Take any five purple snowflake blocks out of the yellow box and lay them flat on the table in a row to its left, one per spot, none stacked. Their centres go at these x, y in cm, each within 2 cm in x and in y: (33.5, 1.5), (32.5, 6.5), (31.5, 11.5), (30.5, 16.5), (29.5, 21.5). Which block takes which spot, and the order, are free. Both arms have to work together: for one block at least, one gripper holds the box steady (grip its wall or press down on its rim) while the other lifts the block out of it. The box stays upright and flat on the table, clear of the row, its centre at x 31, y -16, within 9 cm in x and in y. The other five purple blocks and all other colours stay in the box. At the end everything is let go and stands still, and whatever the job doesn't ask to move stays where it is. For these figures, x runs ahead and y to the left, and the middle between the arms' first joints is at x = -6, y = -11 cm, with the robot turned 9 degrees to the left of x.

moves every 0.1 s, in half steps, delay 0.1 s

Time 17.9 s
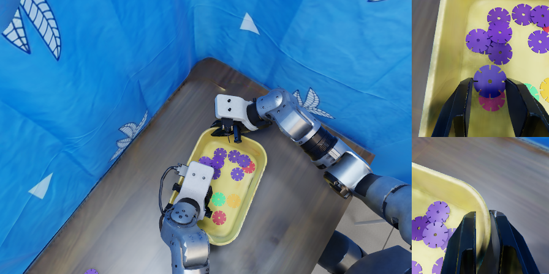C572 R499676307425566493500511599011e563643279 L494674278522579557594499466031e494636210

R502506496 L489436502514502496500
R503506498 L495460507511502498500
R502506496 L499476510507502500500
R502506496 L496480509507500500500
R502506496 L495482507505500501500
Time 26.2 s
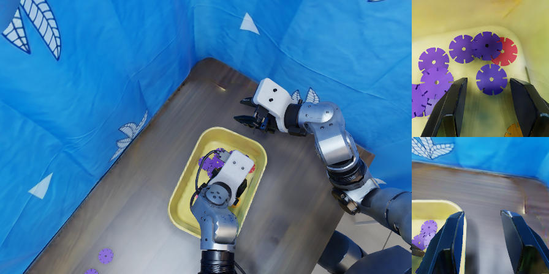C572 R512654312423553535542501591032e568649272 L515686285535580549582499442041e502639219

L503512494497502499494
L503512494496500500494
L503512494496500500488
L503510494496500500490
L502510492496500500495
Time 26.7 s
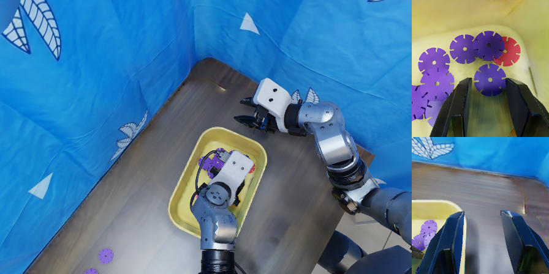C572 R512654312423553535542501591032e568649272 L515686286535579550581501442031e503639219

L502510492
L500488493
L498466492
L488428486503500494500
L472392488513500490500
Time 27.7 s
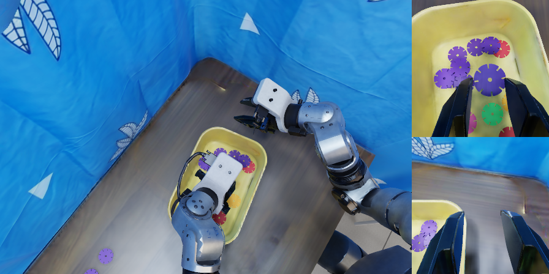C572 R512655312423553535542501591032e568649272 L509668280538577552581499442030e494634213

L500484507
L502482508506502499500
L501482509506500499500
L501486506
L499492503
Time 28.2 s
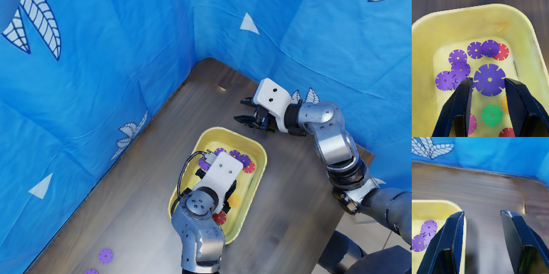C572 R512655312423553535542501591032e568649272 L509667281539576553581499442030e494633213

L500496500
hold
hold
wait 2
L480500489500490500500
L460498479500478500500
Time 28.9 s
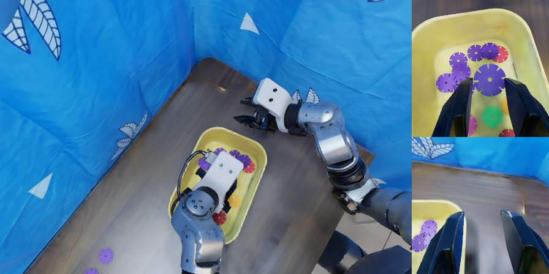C572 R512655312423553535542501591032e568649272 L508666281538575554582499443030e494634211

L426496460501460497500
L406494446501446497500
L390492439502438499500
L388488438503436498500
L381494435502434499500
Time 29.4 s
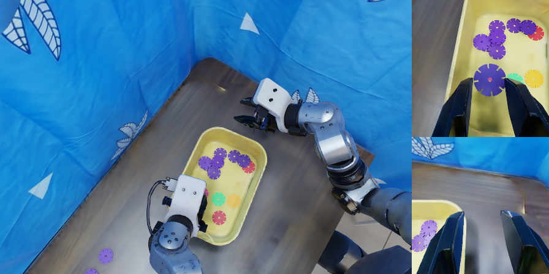C572 R512655312423553535542501591032e568649272 L490666271518575563597499475030e492636201

L375502432501434497500
L376526431495438499500
L374548427490440499500
L380566429487446498500
L380572429486450499500
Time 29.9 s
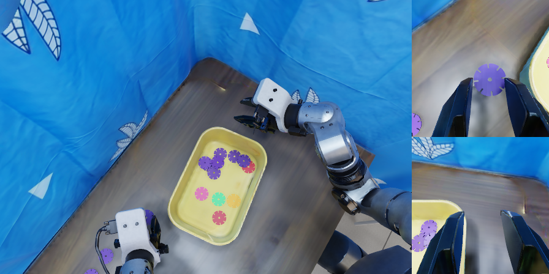C572 R512655312423553535542501591032e568649272 L461671256487577562597497525030e493638195

L415578445488464500500
L450578466492480502500e511516519
L481564483495492503500
L492552486494496501500
L496530489497500502511
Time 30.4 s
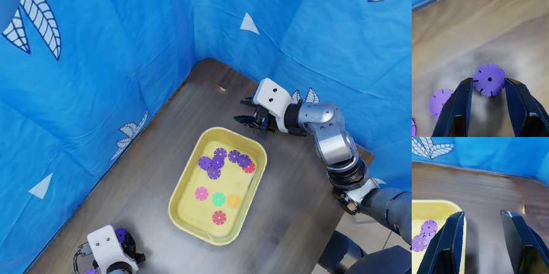C572 R512655312423553535542501591032e568649272 L450685250476580555591498542030e494640197

L499518494497502502511
L501510495497502502507
L500510493
L502508496
L502508496
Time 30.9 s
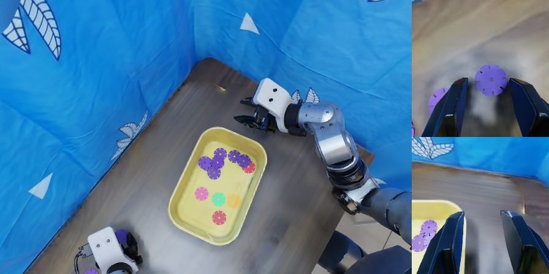C572 R512655312423553535542501591032e568649272 L449686250476580555591499542040e494640197

L502506496
L502506496
L502504499
L502504499
L502504499
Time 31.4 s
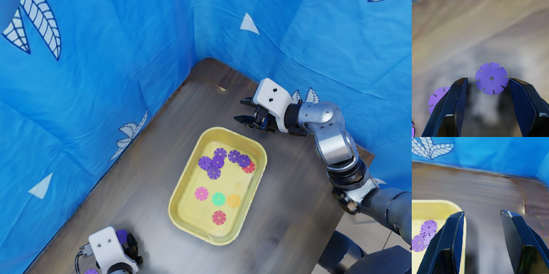C572 R512655312423553535542501591032e568649272 L449687249476580555591500541040e494640197

L502502499
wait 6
L502488499
L502472499
L515444510
L524420525504504502500
L558414552505508504500
L583418567503512505500
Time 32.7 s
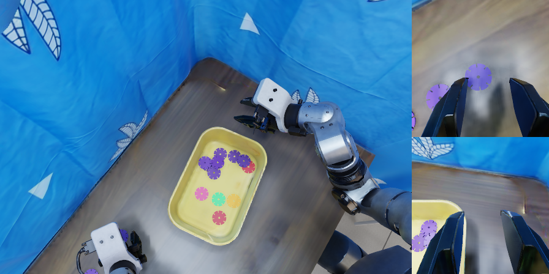C572 R512655312423553535542501591032e568649272 L455678252477582552592500540040e495640199

L601424582504514507500
L605430582502514508500
L607450581502514511500
L607468581500516512500
L619486586500522507500
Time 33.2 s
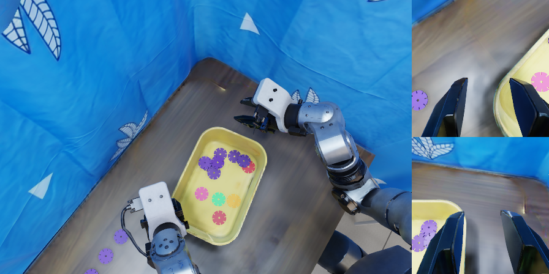C572 R512655312423553535542501591032e568649272 L476667268478581554595505531040e499641210

L627496591500522504500
L608514578501516506500
L591528572501512506500
L557536555502506508500
L538540538503502505500
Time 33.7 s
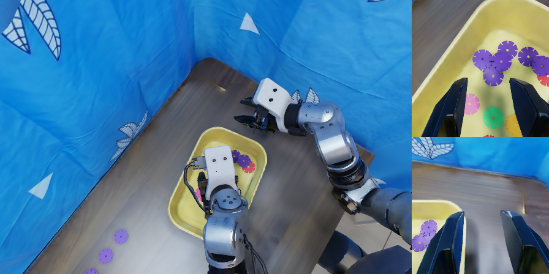C572 R512655312423553535542501591032e568649272 L504671286485582556599507515040e509642221

L518522522
L509504516
L504492511e494494501
L503492510
L505490509
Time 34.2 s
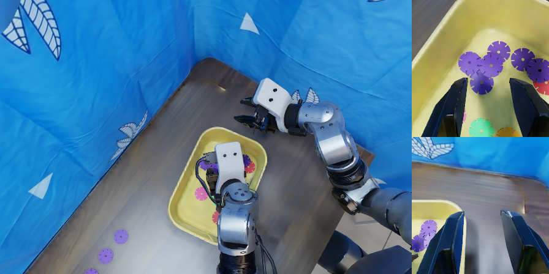C572 R512655312423553535542501591032e568649272 L505675288483582555598510516040e511643222

L503490510
L502492508
L501492506
L501496502
hold
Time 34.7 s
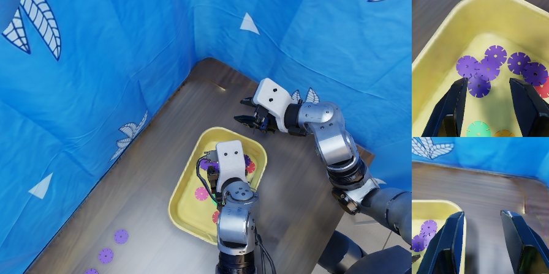C572 R512655312423553535542501591032e568649272 L505674289483581557598509516040e510642222

hold
hold
hold
L496516509
L495532519499500503500
L491554521
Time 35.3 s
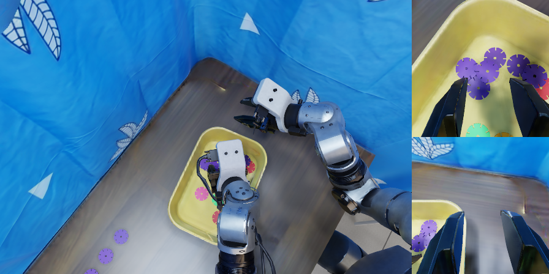C572 R512655312423553535542501591032e568649272 L506675290484580558598509516040e510642222

L489562518
L495554512
L497542506
L498526501
L501516497
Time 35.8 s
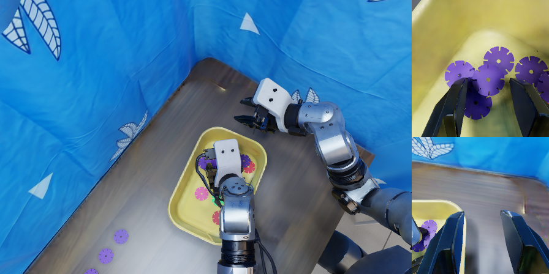C572 R512655312423553535542501591032e568649272 L504685293482580557598510516040e511641224

L501512495497500502495
L503512494496500500495
L503512494496500500488
L505510493496500498490
L506510494496502498494
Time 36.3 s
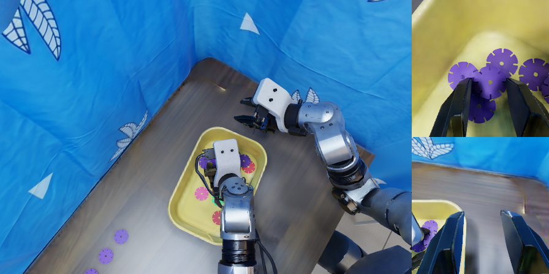C572 R512655312423553535542501591032e568649272 L504685294481579558598511517032e511642224

L505510493
L502490492
L502470492
L485430486505500493507
L466396485516498488500
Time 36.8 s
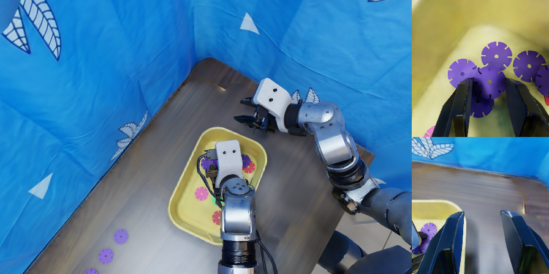C572 R512655312423553535542501591032e568649272 L505683291485582555599509515031e510641223

L461392488522498487500
L473404493522500487500
L481438499517500493500
L489462504510500497500
L492478507505500501500
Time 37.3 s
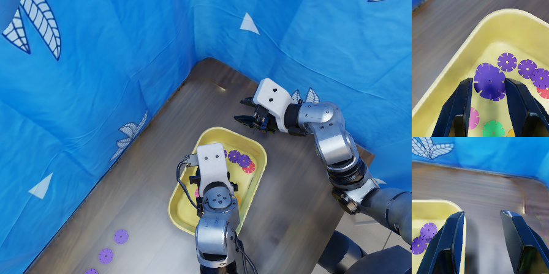C572 R512655312423553535542501591032e568649272 L499669288490578562599500516031e504640219

L492482507505498501500
L492484507505498501500
L491484508506498503500
L495486507
L496490505
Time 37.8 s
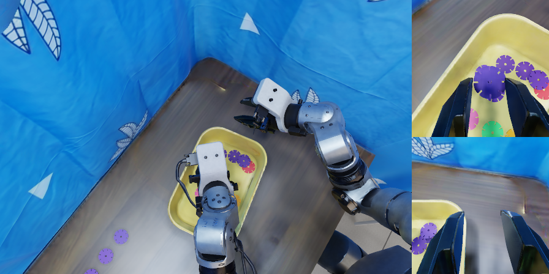C572 R512655312423553535542501591032e568649272 L499667288491577563599499516031e504640219

L497496502
hold
hold
hold
hold
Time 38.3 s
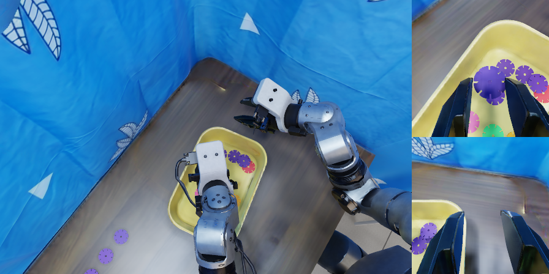C572 R512655312423553535542501591032e568649272 L499666289490576565599500516031e503640219

L483498487
L464496474500496500500
L433494453502492499500
L415494438502492496500
L400498427501490497500
L401502428502490496500
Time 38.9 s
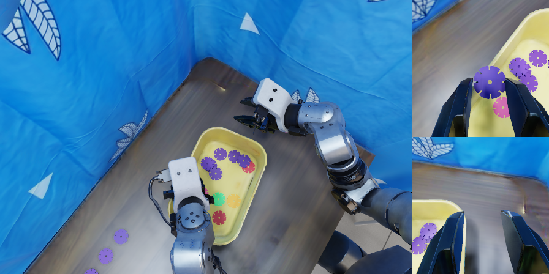C572 R512655312423553535542501591032e568649272 L484666279485576563598502522031e497638211

L403524432499492494500
L403548432493492495500
L406570434488492495500
L408576438487492498500
L434574458491494501500
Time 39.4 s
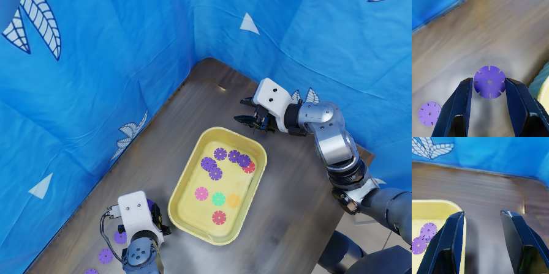C572 R512655312423553535542501591032e568649272 L464674265485579560596498527031e491634200

L459570473494494501500
L480554486
L491544489
L491526489498498501514
L495514491498498501511
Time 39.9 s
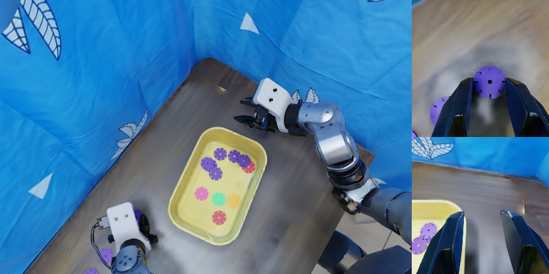C572 R512655312423553535542501591032e568649272 L457686261484580557596498529033e491635201

L496508493498498501506
L498506492
L499506494
L499504494
L497504495
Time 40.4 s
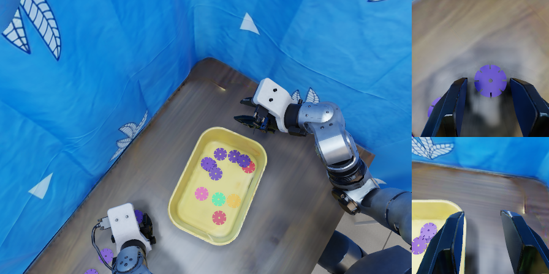C572 R512655312423553535542501591032e568649272 L457687261484580557596499529041e492636201

L498504497
L498502497
L500502496
L501502497
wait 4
L501488497
L501472497
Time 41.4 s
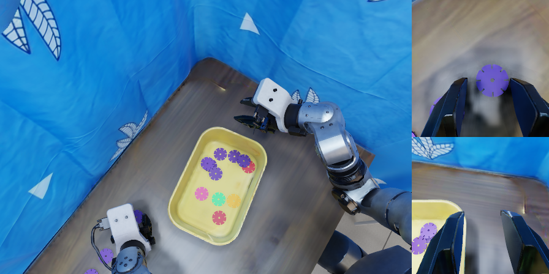C572 R512655312423553535542501591032e568649272 L457687260483581556595499530041e491635201

L507440505
L516410519507504500500
L553400539514508504500
L588404555518510503500
L620424567517512502500
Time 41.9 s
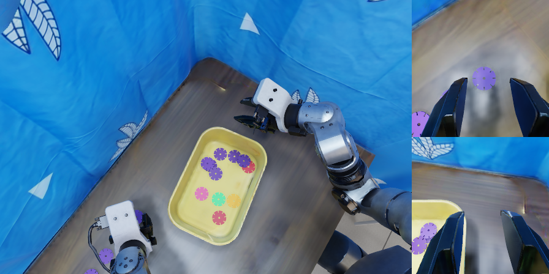C572 R512655312423553535542501591032e568649272 L461674261482580557596500529041e490634199

L631442570513512502500
L632466569508514502500
L628482565501514502500
L614512557496510500500
L605536550493508500500
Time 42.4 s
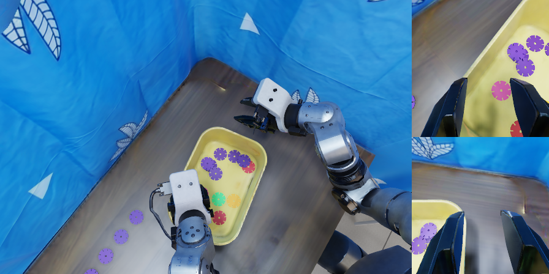C572 R512655312423553535542501591032e568649272 L494667278490578562598498518041e500642210

L567548533491504501500
L545546525492502502500
L518526515
L513508511
L505498509
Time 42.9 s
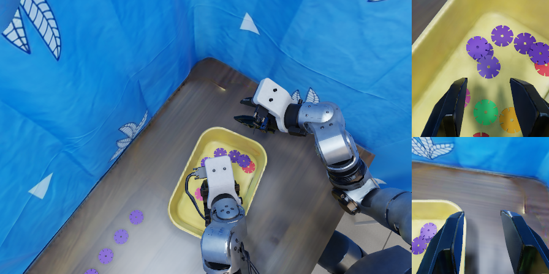C572 R512655312423553535542501591032e568649272 L503675281491582557599500516041e507645216

L505496509
L507496508
L507494508
L506494506
L505496504
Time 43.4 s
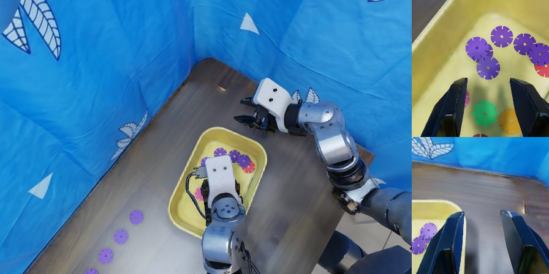C572 R512655312423553535542501591032e568649272 L503675282491582557599499516041e507645216

L502498503
L501498502
hold
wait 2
L499516510
L497532518
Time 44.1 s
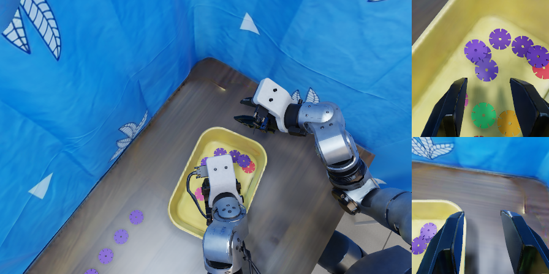C572 R512655312423553535542501591032e568649272 L504675283491581558599499516041e507645216

L493550520
L490556519
L491548512
L491540505
L497522502
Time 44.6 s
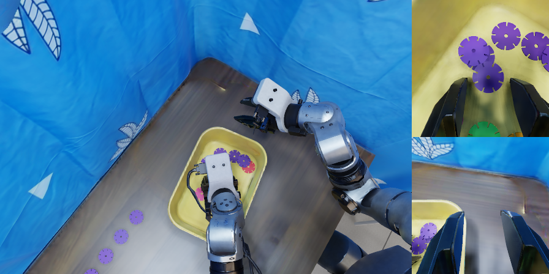C572 R512655312423553535542501591032e568649272 L503685286491581558599499516041e507645217

L499514498
L499512494498500501494
L499512491497500499494
L502512492497500499488
L502512492496500498490
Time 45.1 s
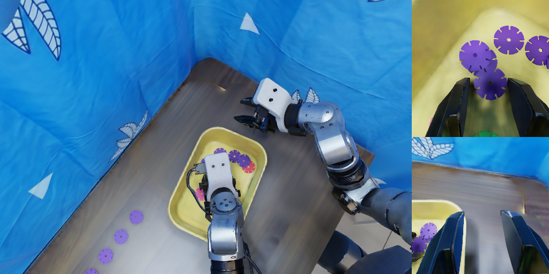C572 R512655312423553535542501591032e568649272 L502686287490579560599500517033e508645216

L504510491495500499494
L505510493
L500488493
L499466494
L482426489504500500507
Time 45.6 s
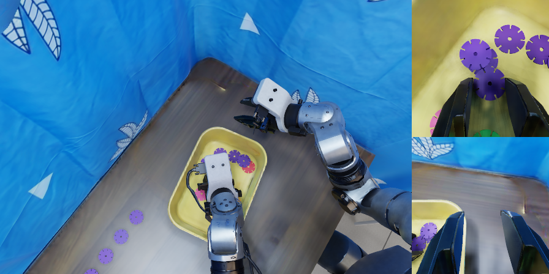C572 R512655312423553535542501591032e568649272 L503686286490581558599500516030e507645216

L463390496517500502500
L458382504523500503500
L462398502518500503500
L478434506515498503500
L483458507511498503500
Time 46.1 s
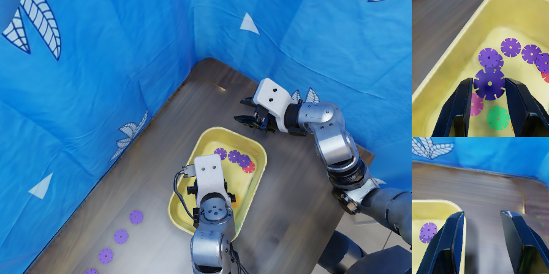C572 R512655312423553535542501591032e568649272 L497669282491579561599499515030e503642215

L492474509509498504500
L494478510508498502500
L493476511508498502500
L493480511508498502500
L494482510506500503500
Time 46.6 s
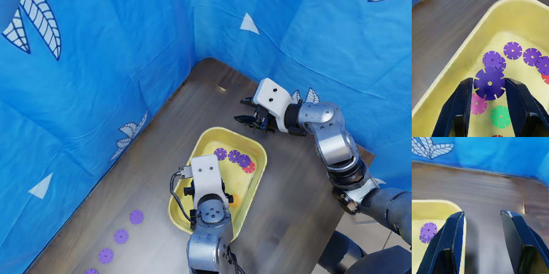C572 R512655312423553535542501591032e568649272 L497668283491577563599499515030e502642215

L496488509
L498494504
hold
hold
hold
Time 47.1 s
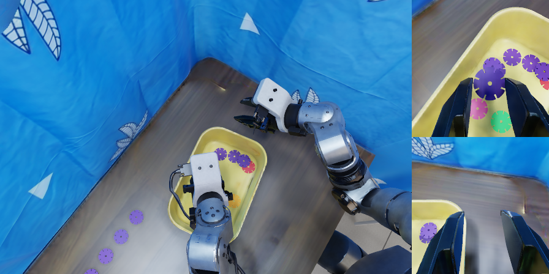C572 R512655312423553535542501591032e568649272 L496666284490576564599500516030e501641214

hold
L479496491503502501500
L456494484504504500500
L420492470507508500500
L400492463509514499500
L379510455503514501500
L380526456497516499500
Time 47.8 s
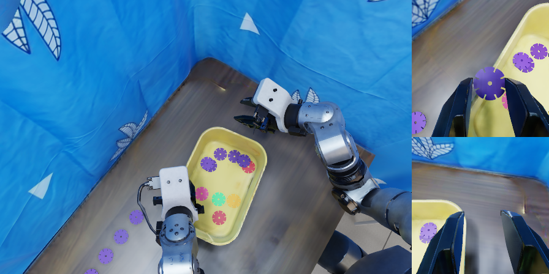C572 R512655312423553535542501591032e568649272 L478665276494573568600499509030e493635206

L405560465493510500500
L425588470491506501500
L458592480494502501500
L475586485
L486560492
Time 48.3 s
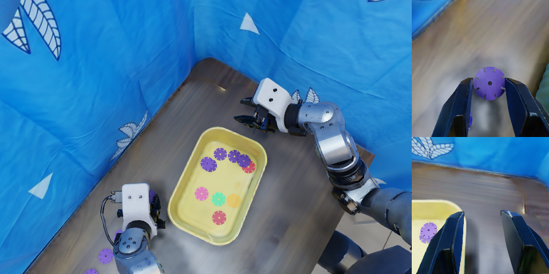C572 R512655312423553535542501591032e568649272 L465679272499575566600498503030e491632206

L490546490
L490528490497498502514
L493516492498498501511
L496510493497498499506
L497502495
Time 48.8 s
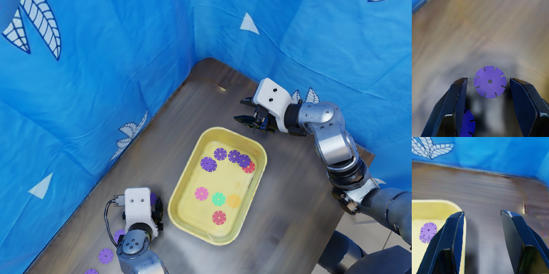C572 R512655312423553535542501591032e568649272 L464686271498575566600499504041e493634209

L496504493
L497502495
L497504495
L497502495
L496502498
hold
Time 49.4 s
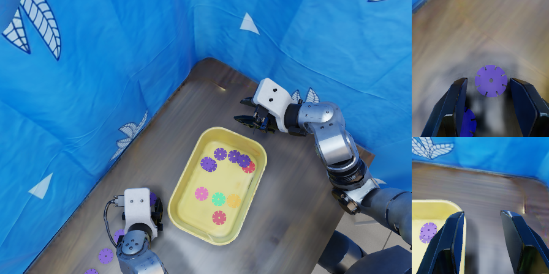C572 R512655312423553535542501591032e568649272 L464687271498576565600499504041e493634209

hold
hold
hold
L503486501
L502472499
L505444488505492501500
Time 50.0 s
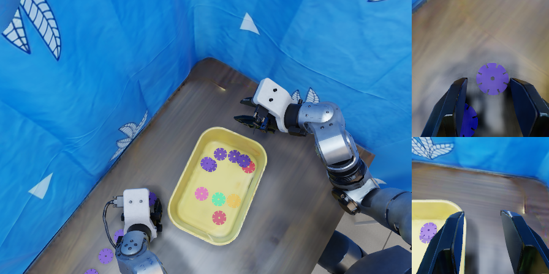C572 R512655312423553535542501591032e568649272 L464686270498577564600499504041e493634207

L505428476510482501500
L509428451518466503507
L512434433525454507507
L507436420528444509509
L500428421530442512506
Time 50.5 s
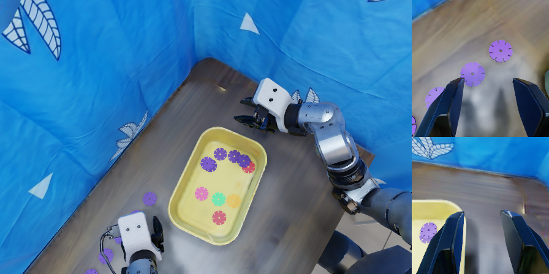C572 R512655312423553535542501591032e568649272 L463678257479573565596502529049e494638189

L493428421531440514508
L490432415530442515506e576540435
L490442434524454514505e564532458
L488452451519466512500
L488470472509482508500
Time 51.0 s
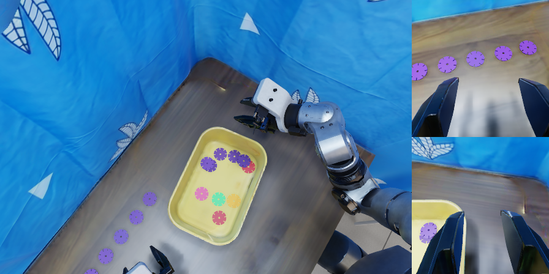C572 R512655312423553535542501591032e568649272 L463668239447559561576500566059e507646173

L497482490506492503500
L499490498
L503496498
L504498500
L504498500
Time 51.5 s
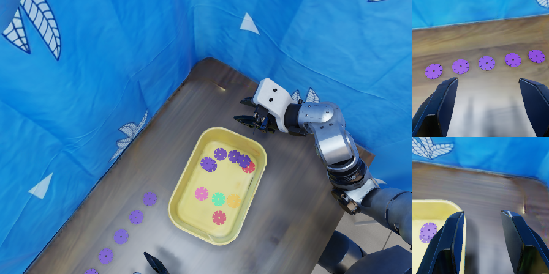C572 R512655312423553535542501591032e568649272 L462665237442556559571500570059e509646172

hold
hold
hold
hold
hold
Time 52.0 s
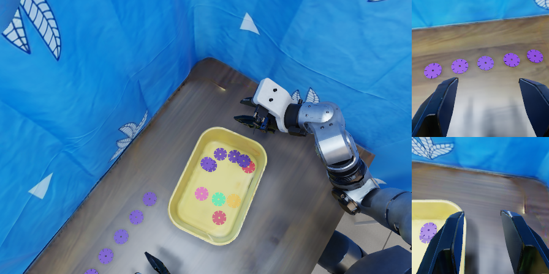C572 R512655312423553535542501591032e568649272 L462665237442556559572500570059e509646171

hold
hold
hold
hold
hold
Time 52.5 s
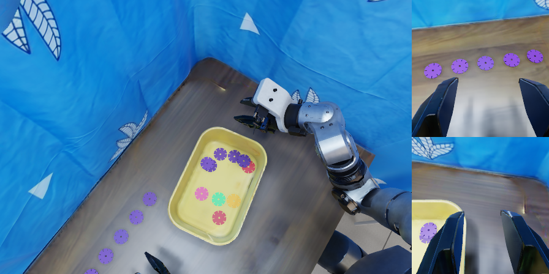C572 R512655312423553535542501591032e568649272 L462665237442556559571500570059e509646171

hold
hold
hold
hold
hold
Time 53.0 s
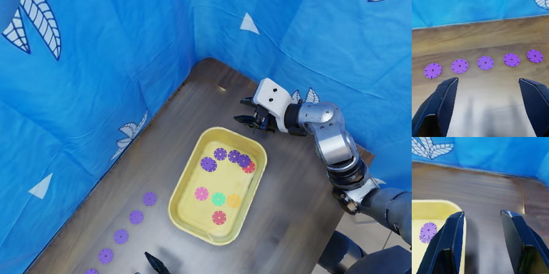C572 R512655312423553535542501591032e568649272 L462665237442556559571500570059e509646171

done
